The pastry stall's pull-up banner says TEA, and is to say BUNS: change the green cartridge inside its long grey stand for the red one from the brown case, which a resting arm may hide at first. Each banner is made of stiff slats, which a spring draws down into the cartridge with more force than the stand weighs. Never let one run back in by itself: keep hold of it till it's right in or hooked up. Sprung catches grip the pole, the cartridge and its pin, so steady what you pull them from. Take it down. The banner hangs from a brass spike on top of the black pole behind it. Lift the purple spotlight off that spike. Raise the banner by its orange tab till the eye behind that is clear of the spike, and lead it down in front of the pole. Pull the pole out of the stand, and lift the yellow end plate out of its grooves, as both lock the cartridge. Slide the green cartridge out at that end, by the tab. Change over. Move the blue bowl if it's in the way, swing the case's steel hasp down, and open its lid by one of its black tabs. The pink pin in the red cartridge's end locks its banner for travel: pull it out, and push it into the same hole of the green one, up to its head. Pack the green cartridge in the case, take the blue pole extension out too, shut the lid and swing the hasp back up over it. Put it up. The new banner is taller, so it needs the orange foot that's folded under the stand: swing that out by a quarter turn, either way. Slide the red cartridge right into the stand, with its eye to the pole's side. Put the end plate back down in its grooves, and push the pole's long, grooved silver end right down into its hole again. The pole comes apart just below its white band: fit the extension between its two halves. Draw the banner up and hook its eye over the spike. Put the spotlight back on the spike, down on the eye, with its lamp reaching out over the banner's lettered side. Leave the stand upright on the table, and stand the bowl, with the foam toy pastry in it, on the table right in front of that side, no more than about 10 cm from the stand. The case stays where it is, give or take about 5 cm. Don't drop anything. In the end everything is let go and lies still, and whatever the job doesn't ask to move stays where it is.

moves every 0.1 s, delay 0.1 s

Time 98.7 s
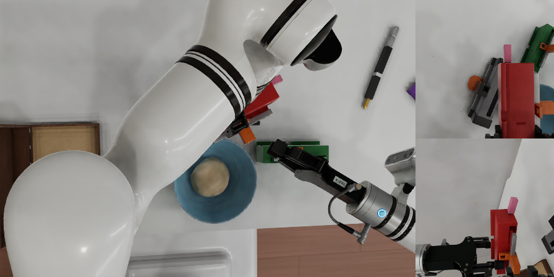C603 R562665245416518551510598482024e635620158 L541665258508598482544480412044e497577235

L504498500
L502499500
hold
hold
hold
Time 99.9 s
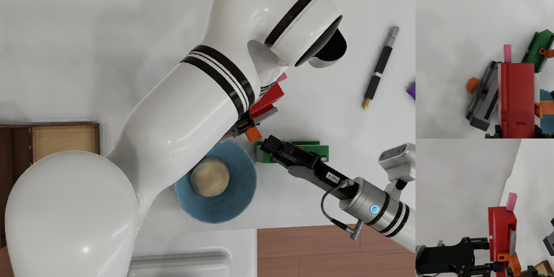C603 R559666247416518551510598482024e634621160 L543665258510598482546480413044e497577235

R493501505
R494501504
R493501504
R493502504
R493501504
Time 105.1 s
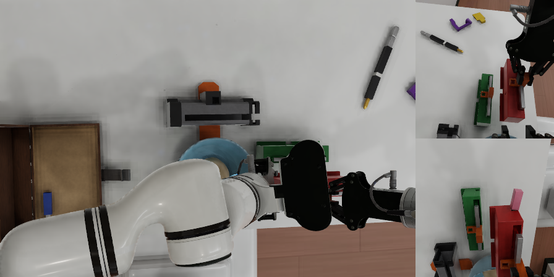C603 R587677224450587501501501400011e652557219 L564670230552585500509494401027e468597221

R500528498 L512507489502504495500
R500521498 L509505492502503496500
R501518499 L507505494502502497500
R501516500 L507504494502502497500
R501513499 L506504494501502497500
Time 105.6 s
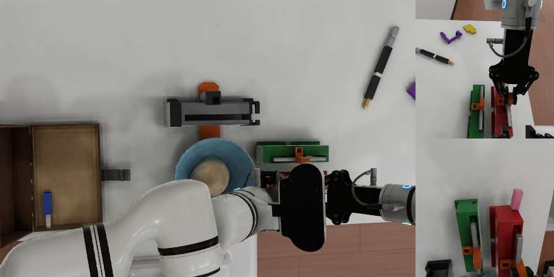C603 R587690224450587499501500400011e652570219 L570673225560580501503499400027e467603216

R500510499 L505504495501501498500
R501509500 L504503496501501498500
R501508500 L504502496
R501508499 L502501498
R501508500
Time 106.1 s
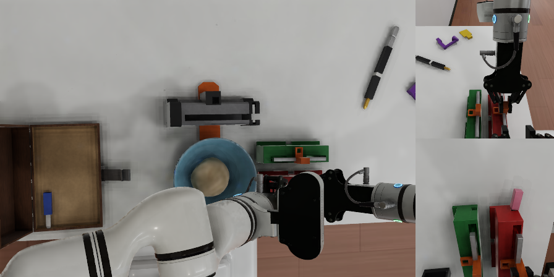C603 R587695224450587499500500400011e651574219 L572674223563578501501501400027e467605214

R501507500
R501504500
hold
hold
hold
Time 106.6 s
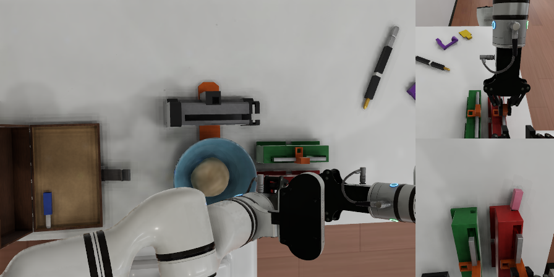C603 R587697224450586499500499400011e651576218 L572674223563578501501501400027e467605214

hold
hold
R500500500500500499516
R500500500500500499516
R500500501500500500513
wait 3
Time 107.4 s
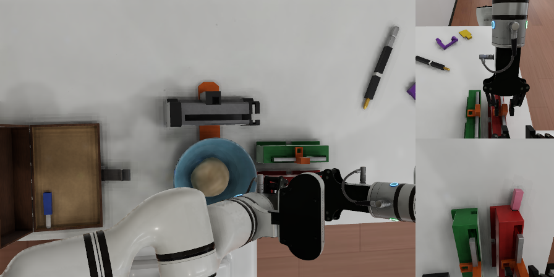C603 R587697224450587499500499400025e651576218 L572674223563578501501501400027e468605214

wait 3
R510489500
R519479500
R530488502501503498500 L506508500
R535500502501506497500 L512516500
R529504498500506498500 L511514500
R527507499500506498500 L510511501
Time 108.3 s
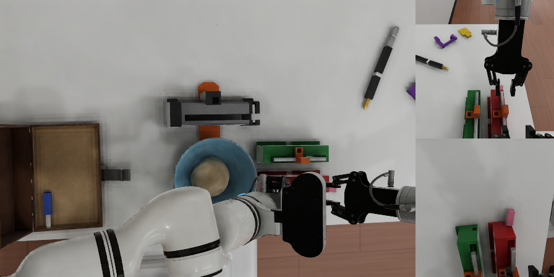C603 R599693223452588502496500400025e657571213 L575678223563578501501500400027e470607214

R526509499500506498500 L510511502
R525510498500506498500 L509510501
R519507498499505498500 L508508501
R514505499499503499500 L506506501
R509506500500502499500 L506506501
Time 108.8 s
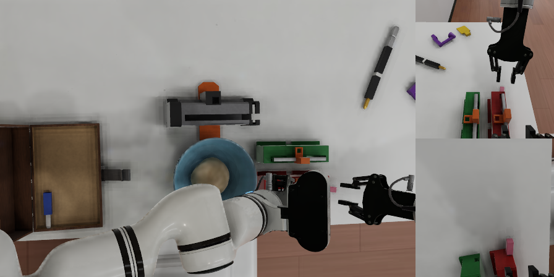C603 R609697222455589506487500401025e662572207 L579683223563578501501500400027e475609213

R506508499 L506507501
R503508499500501500500 L506506501
R503507500 L505505502
R502507499500502500500 L505505502
R502507499 L505506501
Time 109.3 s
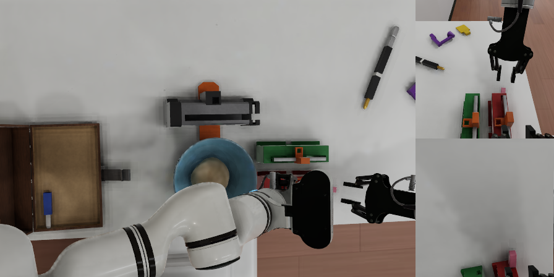C603 R612700222456590507485500401025e662575205 L581686223563578501501500400027e477611213

R503507499 L506506500e505497506
R502504500 L504503500e503496506
hold
hold
hold
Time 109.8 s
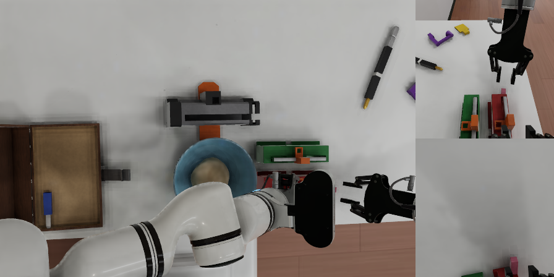C603 R613702222456590507483500401025e662577205 L583688223563578501500501400027e480610214

hold
R496506502500494499500 L506507501
R494511503500489499500 L510513502
R492511505500489500500 L512513499
R494510503500492500500 L510509499
R494509501500494499500 L507506499
R495508501500495499500 L505505499
